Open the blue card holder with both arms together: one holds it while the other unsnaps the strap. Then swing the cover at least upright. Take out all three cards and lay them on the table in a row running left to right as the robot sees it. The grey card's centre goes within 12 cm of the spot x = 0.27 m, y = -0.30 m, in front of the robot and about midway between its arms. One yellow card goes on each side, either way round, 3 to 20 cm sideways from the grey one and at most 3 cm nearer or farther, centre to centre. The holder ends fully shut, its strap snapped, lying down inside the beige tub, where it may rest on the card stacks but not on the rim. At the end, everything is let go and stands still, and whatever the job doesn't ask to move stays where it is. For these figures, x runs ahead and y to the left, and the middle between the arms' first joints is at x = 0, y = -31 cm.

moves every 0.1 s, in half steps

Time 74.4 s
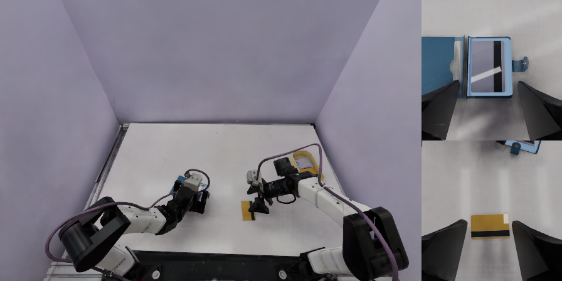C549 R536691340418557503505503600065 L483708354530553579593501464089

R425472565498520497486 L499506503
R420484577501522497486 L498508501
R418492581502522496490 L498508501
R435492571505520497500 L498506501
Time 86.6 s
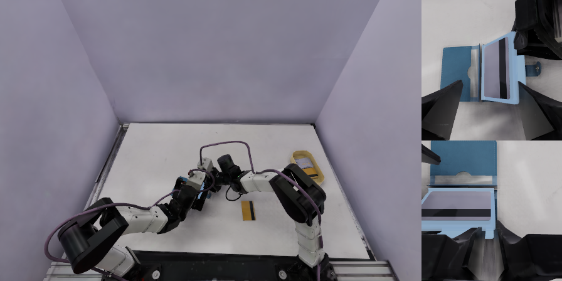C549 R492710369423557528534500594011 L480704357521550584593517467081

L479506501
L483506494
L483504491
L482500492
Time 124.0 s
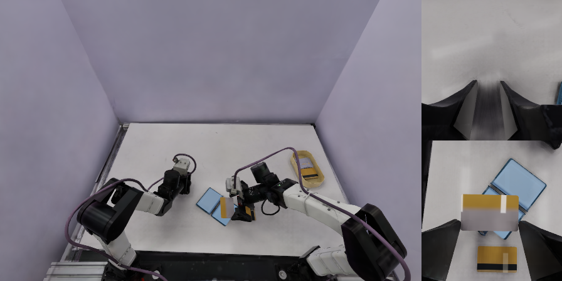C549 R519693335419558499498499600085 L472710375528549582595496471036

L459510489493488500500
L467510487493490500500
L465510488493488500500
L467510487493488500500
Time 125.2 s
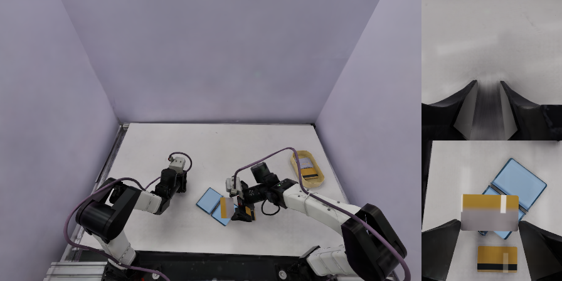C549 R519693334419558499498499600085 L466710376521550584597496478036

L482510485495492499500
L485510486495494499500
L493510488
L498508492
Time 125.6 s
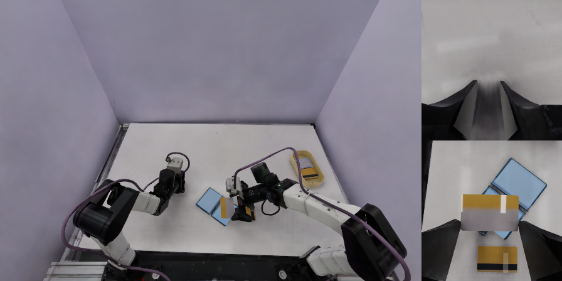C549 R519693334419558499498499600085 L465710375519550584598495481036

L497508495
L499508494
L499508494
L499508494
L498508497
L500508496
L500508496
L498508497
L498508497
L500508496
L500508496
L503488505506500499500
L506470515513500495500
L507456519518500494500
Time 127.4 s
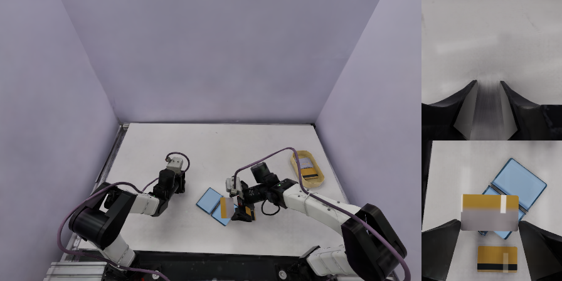C549 R519693334419558499498499600085 L467707374522549584597494478036

L598440473511528496500
L576454483510522497500
L576462483508520498500
L580460483510520497500
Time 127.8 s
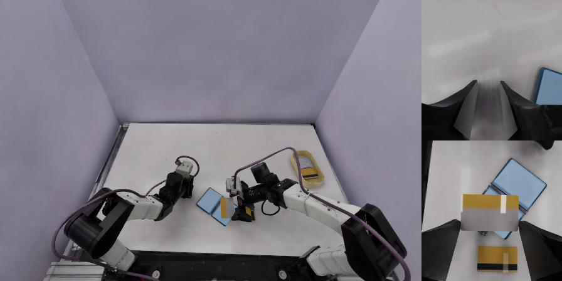C549 R519693334419558499498499600085 L476707367530553579594495467036

L577452489512518493500
L589446489514522492500
L591442493513520490500
L585440499514518489500
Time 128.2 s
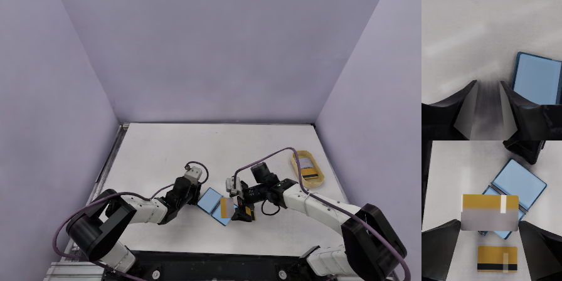C549 R519693334419558499498499600085 L485709360537556574590497457036

L596442497513520487500
L595448495513520487500
L583450502513516487500
L578462503512520488500
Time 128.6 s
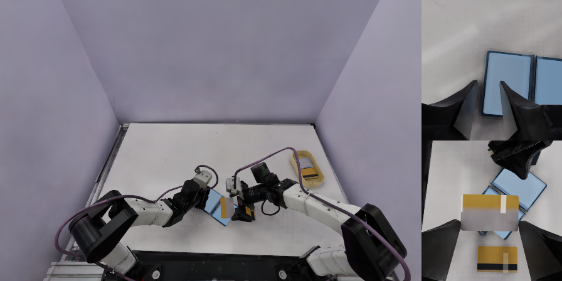C549 R519693334419558499498499600085 L494708355544556570586497448036

L569474506508520490500
L562474510508518490500
L558466515511516487500
L550466514512514488500
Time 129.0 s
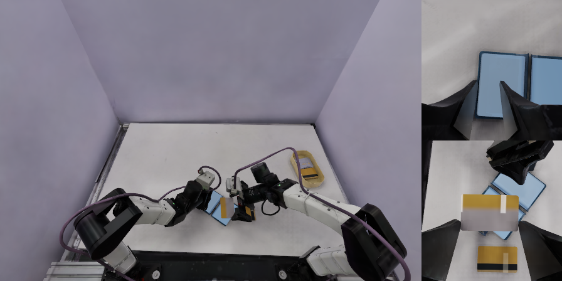C549 R519693334419558499498499600085 L496709355546558568584496446036

L546470515512512488500
L546476515512512488500
L544484516512512488500
L542492512510512489500
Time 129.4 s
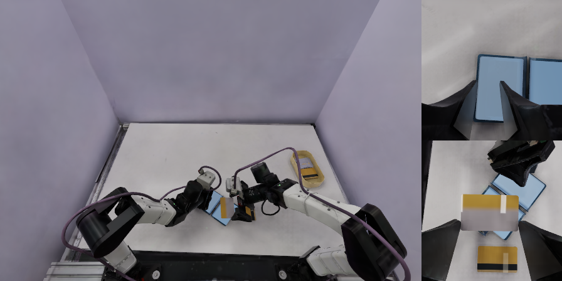C549 R519693334419558499498499600085 L497709356547556568584495446036

L538500510509512492500
L534506506508510493500
L529508502505510497500
L524514497503510498500
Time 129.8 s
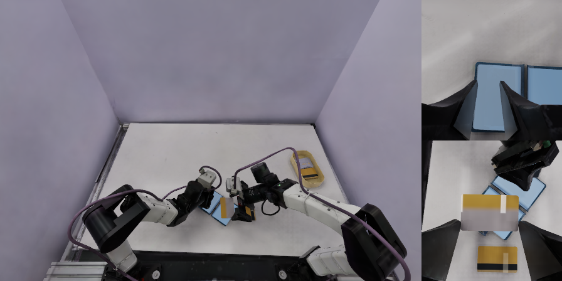C549 R519693334419558499498499600085 L499709357549552570584494445036

L520520495503510501500
L519520493501510502500
L514524489499510503500
L512526486498510504500
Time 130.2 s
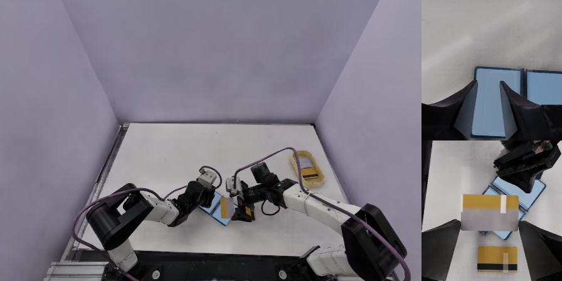C549 R519693334419558499498499600085 L500709359550549571584494445036

L512526486497510506500
L510526485497510506500
L509526483495510508500
L509526483495510508500
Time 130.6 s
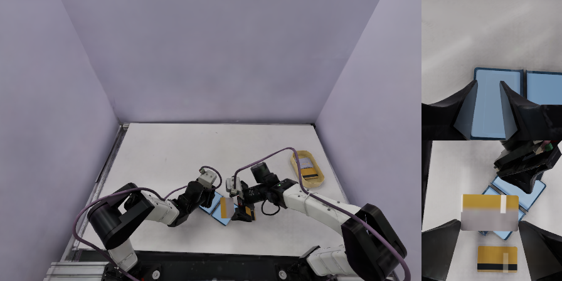C549 R519693334419558499498499600085 L501709359551549571583494445036

L509526483495510508500
L509526483495510508500
L506524483494510506500
L506524483494508506500
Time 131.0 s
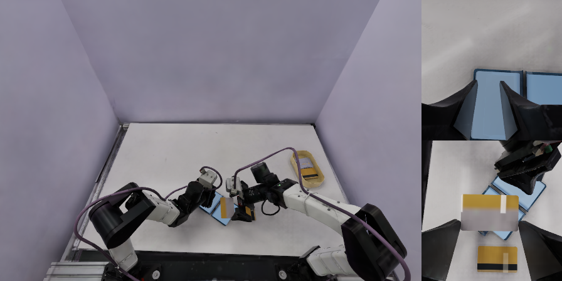C549 R519693334419558499498499600085 L501709359551547572583494445036

L505526481492508507500
L505526481492508507500
L505526481492508507500
L505526481492508507500
L505526481492508507500
L490524492492506507500
L481522500492504507500
L473520505492502507500
L471520506492502507500
L466518509493498509500
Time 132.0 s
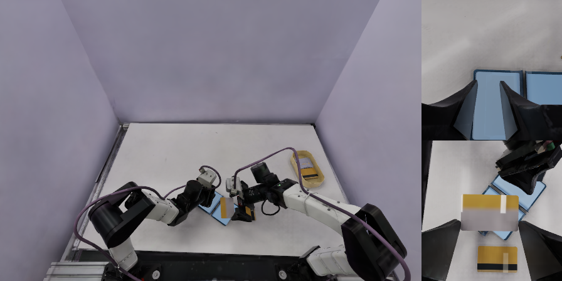C549 R519693334419558499498499600085 L501709359554548569581492442036

L462518511496496509500
L458518511496492509500
L456516512497490511500
L453518511497488511500
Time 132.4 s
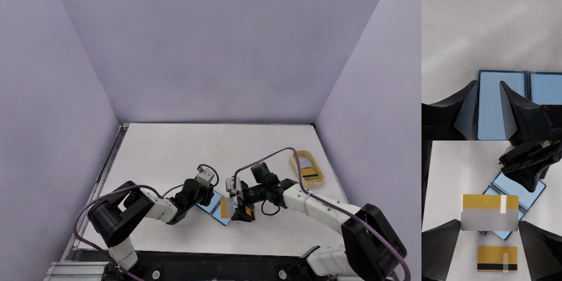C549 R519693334419558499498499600085 L500709361554548569581491443036

L455516510497488511500
L457516509497490511500
L462516506497490511500
L464516502497492511500
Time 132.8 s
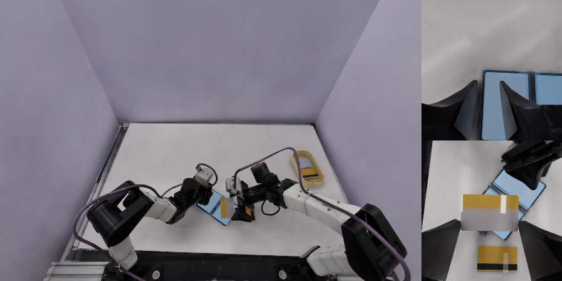C549 R519693334419558499498499600085 L498709362553548570582491444036

L466516501497492511500
L466516501497492511500
L469516502497492511500
L475516501497494511500
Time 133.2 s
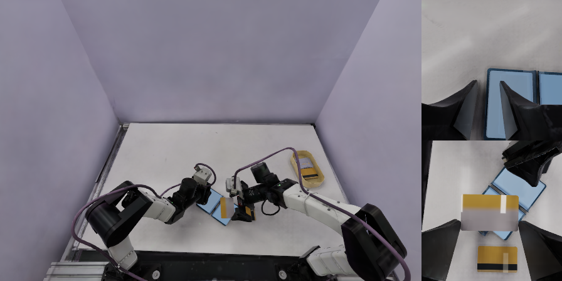C549 R519693334419558499498499600085 L496709362552548571583492445036

L481516500496496509500
L485514497495496508500
L486514496495496508500
L490514494496498505500
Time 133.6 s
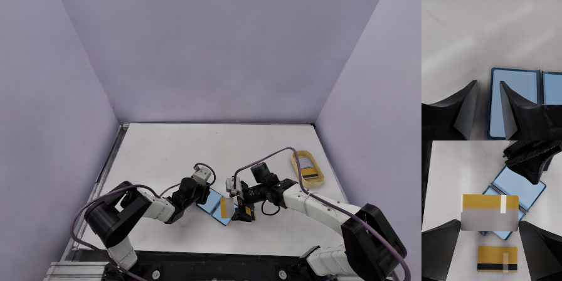C549 R519693334419558499498499600085 L495709363550548572584494446036

L492514495496498505500
L494514494496500505500
L494514494
L494514494
L494514494
L494514494
L494514494
L494514494
L494514494
L494514494
R514498504 L502494503503500498500
R530498508 L510474513511500491500
R543496510 L513460518514500489513
